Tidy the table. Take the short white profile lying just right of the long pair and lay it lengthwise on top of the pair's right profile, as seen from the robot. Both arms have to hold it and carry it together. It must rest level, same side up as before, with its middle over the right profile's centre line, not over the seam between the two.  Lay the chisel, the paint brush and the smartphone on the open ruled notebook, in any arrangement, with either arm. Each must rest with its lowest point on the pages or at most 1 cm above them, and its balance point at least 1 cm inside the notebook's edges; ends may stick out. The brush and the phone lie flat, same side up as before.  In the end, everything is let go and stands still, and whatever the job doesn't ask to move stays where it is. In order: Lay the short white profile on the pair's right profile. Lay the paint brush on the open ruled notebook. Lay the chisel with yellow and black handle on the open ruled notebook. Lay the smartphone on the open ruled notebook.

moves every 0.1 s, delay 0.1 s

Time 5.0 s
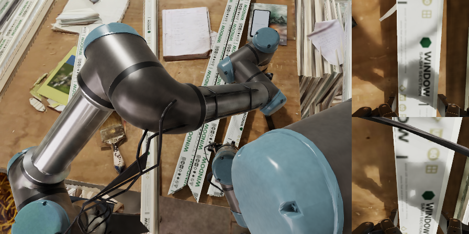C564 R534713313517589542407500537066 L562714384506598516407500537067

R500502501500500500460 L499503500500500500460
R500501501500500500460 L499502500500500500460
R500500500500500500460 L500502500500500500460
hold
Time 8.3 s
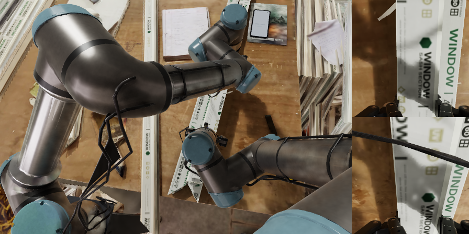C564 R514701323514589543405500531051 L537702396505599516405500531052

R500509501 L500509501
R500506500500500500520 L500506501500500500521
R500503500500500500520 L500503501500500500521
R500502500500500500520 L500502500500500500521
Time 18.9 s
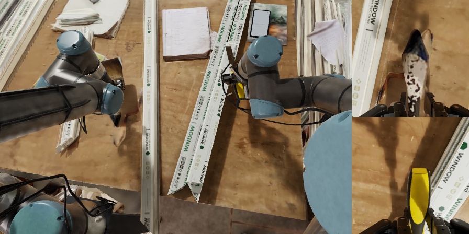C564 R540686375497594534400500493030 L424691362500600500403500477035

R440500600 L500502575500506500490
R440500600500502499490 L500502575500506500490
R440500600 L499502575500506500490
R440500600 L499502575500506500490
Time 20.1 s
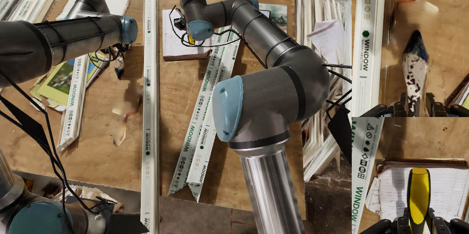C564 R502692442499594534400500496030 L425692414500600500400500491035

R490548514 L499502558500505500490
R495539507 L499502547500504500490
R497532503 L499502539500503500490
R499524502 L499501529
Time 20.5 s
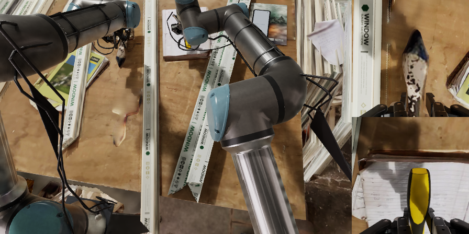C564 R498704446499594534400500497030 L425692429500600500400500495035

R499518501 L499501523
R499513500 L499501517
R500510500 L499501513
R500506500500500500518 L499501508
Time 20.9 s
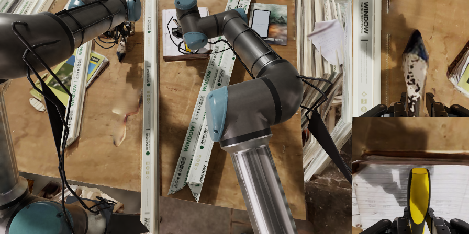C564 R498708447499594534400500497030 L425692434500600500400500496035

R500504500500500500518 L499501505
R500503500500500500518 L499501503
R500502500500500500518 L499501502
R499501500500500500518
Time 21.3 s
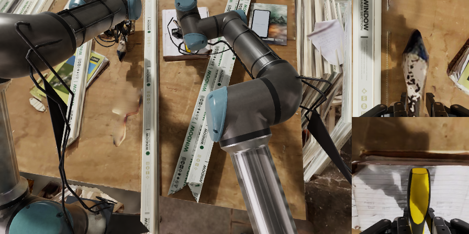C564 R498709447499594534400500497037 L425692436500600500400500496035

hold
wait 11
R501491500 L512500503
R501482500 L523500507
R505459501 L545501515
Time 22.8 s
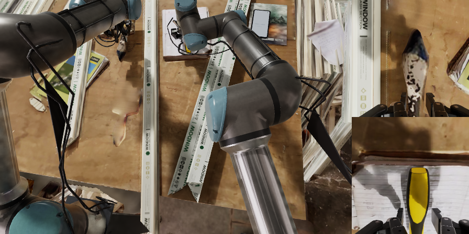C564 R498710446499594534400500497048 L426693436500600500400500496035

R508436502 L564503521
R533433507503503500539 L579504526
R556438512506506499539 L590505529
R580456516509508499539 L595506531
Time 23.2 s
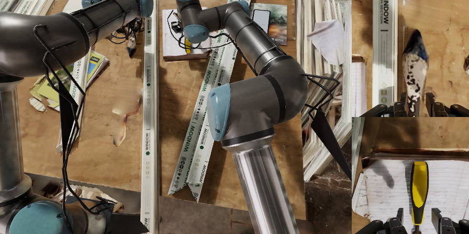C564 R502697447499594534400500498048 L441693441500600500400500496035

R597471519510510499539 L599506532
R606483520511510499530 L592513529
R611491521511511499516 L586519527
R613495521512511499500 L567527520
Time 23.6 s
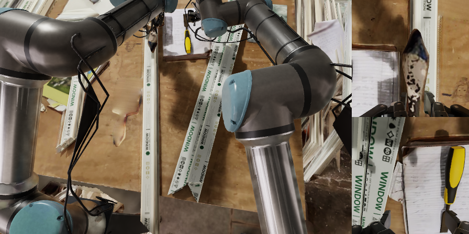C564 R522691451503591541400501505086 L461695448500600500400500496035

R615497521512511499500 L551533515
R615498521512511498500 L533533510
R615498522511511498500 L520532506
R613506521511511498500 L511528503
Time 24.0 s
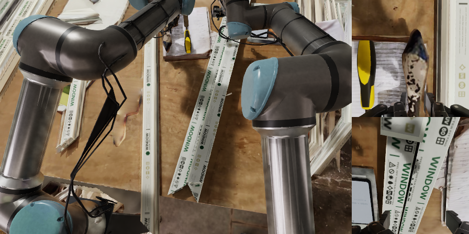C564 R549692456508587549401501514087 L475701452500600500400500496035

R612514521512511499500 L506524502
R594532517509508499500 L503519501
R577549513506506499500 L502515501
R553550509503503500500 L501512501
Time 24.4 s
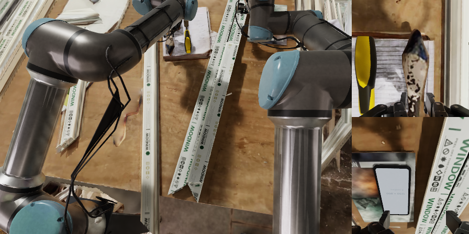C564 R575694461513582555403500523087 L477707452500600500400500496035

R535547505 L501510500
R521536504 L501507500500501500520
R513527502 L501505500500501500520
R507517501 L501504500500501500520
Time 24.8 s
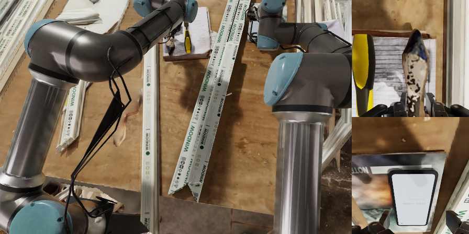C564 R585706463514581557403500525087 L477709453500600500400500496035

R504510501 L500503500500501500520
R502505501 L500503500500500500514
R501502501 L500503499
L500502499
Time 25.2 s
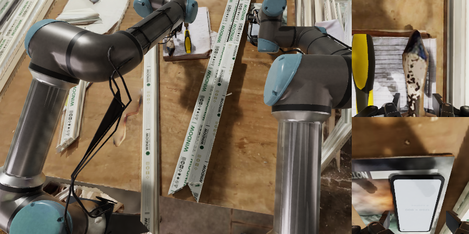C564 R586709463514581557403500525087 L477710453500600500400500497055

hold
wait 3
R500505499 L500492500
R500511498 L500484500
R499515497 L499463500
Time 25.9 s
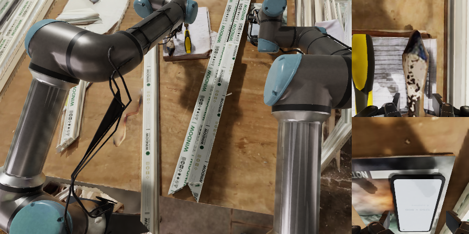C564 R586709463514581557403500525087 L477710452500600500400500497055

R499517497 L498443500
R499517497 L480433494500500500534
R499516498 L462429488500500500534
R499514498 L439440481500500500534
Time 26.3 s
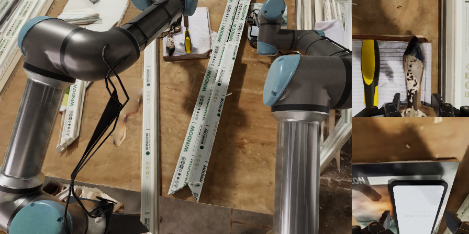C564 R586713463514581557403500525087 L475697452500600500400500497055

R499512499 L421453474500500500533
R499509500 L411463470500500500518
R500507500 L405470468
R500506500 L411476470
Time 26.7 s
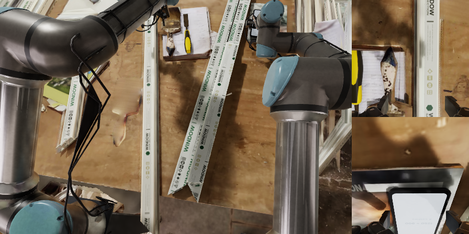C564 R586716462514581557403500525087 L456686446500600499400499497088

R500505500 L418479473
R499503500 L435484478
R499502500 L449487483
L464490488
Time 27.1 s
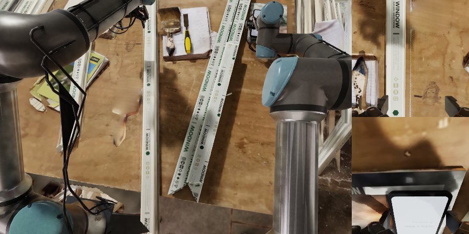C564 R586717462514581557403500525087 L439682440500600499400500497088

L474493492
L484495495
L490496497
L494497499
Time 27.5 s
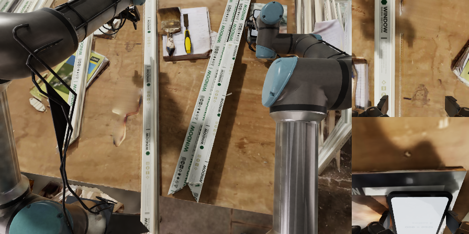C564 R586717462514581557403500525087 L432681438500600499400500497088

L497498500
L498498500
L499498500
L499498500
L499498500
L499498501
L499498501
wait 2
R501500500500500500460
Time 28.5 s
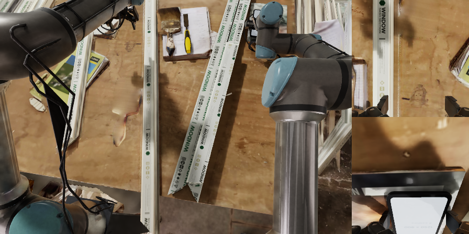C564 R586717462514581557403500525087 L431680437500600499400500497088

R501500500500500500460
R501500500500500500460
hold
R500500500500500500460
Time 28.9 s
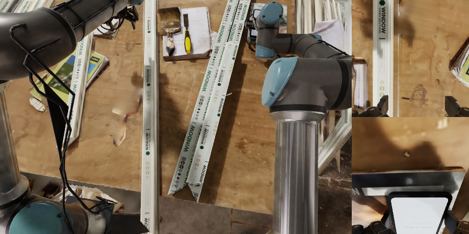C564 R586717462514581557403500525083 L431680438500600499400500497088

R500500500500500500460
R499500500500500500460
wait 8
R501495500
R501489500
R500472500
R499456500
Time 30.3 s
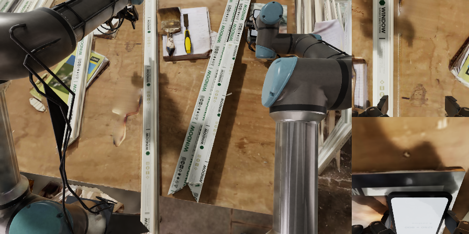C564 R586717462514581556403500525083 L431680438500600499400500497088

R480441502501497500490
R461434504501495500490
R435447505501492500490
R415461507501490500490
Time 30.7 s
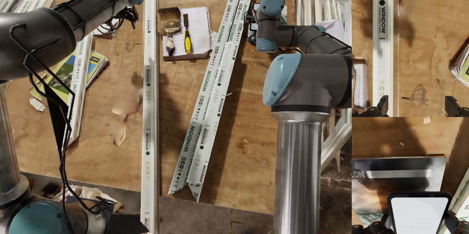C564 R580704463513581557403500522083 L431680438500600499400500497088

R401475508501488500490
R393484509501487500490
R389490509500487500490
R386498508500487500490
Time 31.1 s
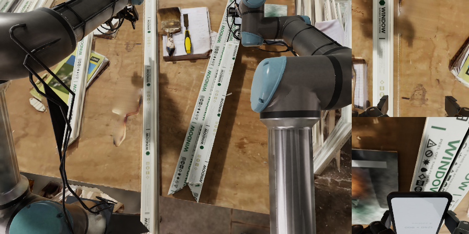C564 R557698465507581558401500513083 L431680438500600499400500497088

R388503508500487500490
R391506508500487500490
R409516506500489500490
R426525505500491500490
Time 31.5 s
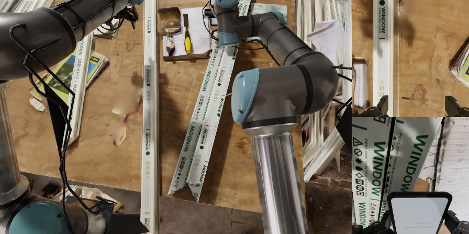C564 R533698467502581559400500503083 L431680438500600499400500497088

R449531503500494500490
R467534502500496500490
R481531501
R490527501
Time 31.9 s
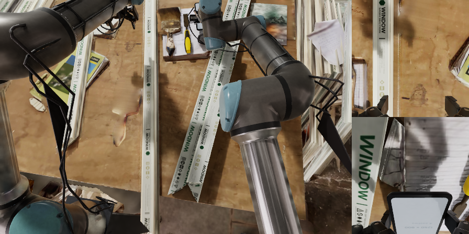C564 R518706468498581559400500497083 L431680438500600499400500497088

R495521500
R498516501
R499512500
R499510501
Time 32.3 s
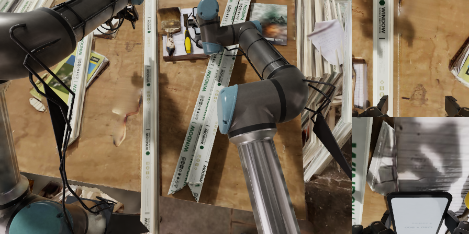C564 R517711468498581558400500497083 L431680438500600499400500497088

R500506501500500500514
R500504501
hold
hold
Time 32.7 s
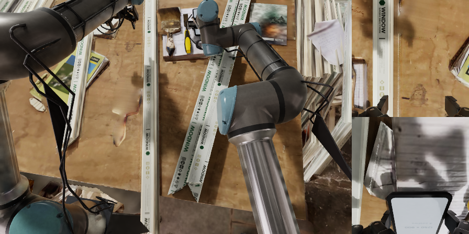C564 R517713468498581559400500497083 L431680438500600499400500497088

hold
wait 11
R500496500
R500492500
R500483500
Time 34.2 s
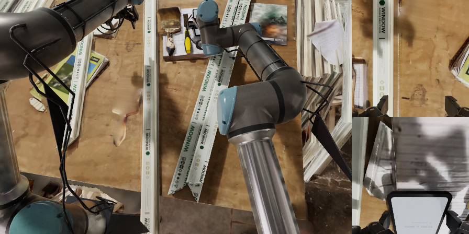C564 R517713468498581558400500497087 L431680438500600499400500497088

R500473500
R496454497
R493440494499500500500
R485427485496500500500
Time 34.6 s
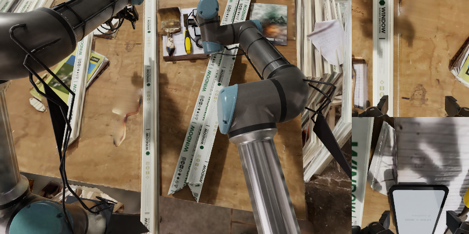C564 R517707467498581558400500497087 L431680438500600499400500497088

R478417477494500500500
R476420474493500499500
R475425473493500499500
R479439477494500499500
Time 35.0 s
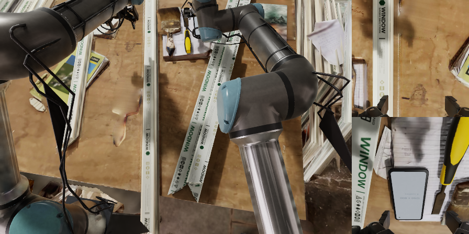C564 R512689462498584554400500497087 L431680438500600499400500497088

R483452482495500500500
R488464487497500500500
R492473491
R494480495
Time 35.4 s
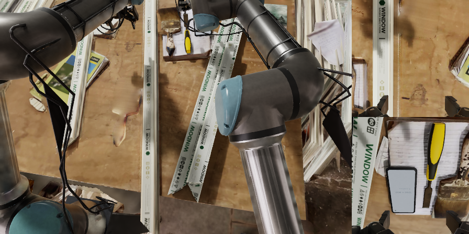C564 R509680458499586550400500497087 L431680438500600499400500497088

R496486497
R498492498
R499494499
R499495499
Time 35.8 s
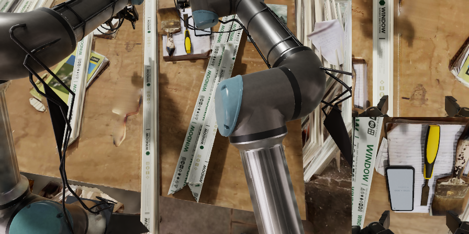C564 R508677458499587550400500497087 L431680438500600499400500497088

R499495500
R499495500
R499495500
R500495500
R500495500
R500495500
R500496500
R500496500
R500496501
R500496501
R500496501
R499496501
R499496501
R500497500
R500498500
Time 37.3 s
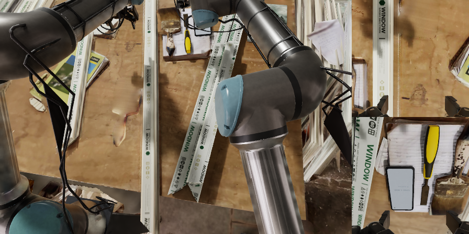C564 R507676457499586550400500497087 L431680438500600499400500497088

hold
hold
hold
hold
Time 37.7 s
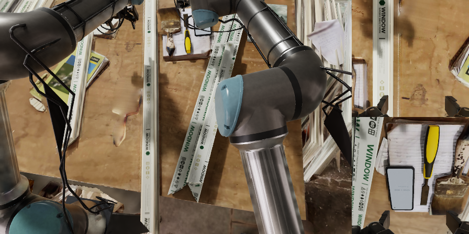C564 R507676457499586550400500497087 L431680438500600499400500497088

hold
hold
hold
hold
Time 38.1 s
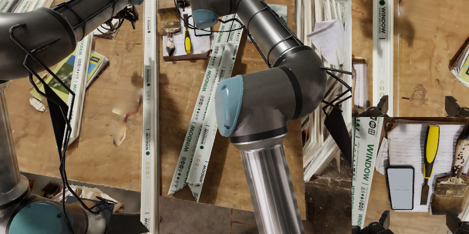C564 R507676457499586550400500497087 L431680438500600499400500497088

done
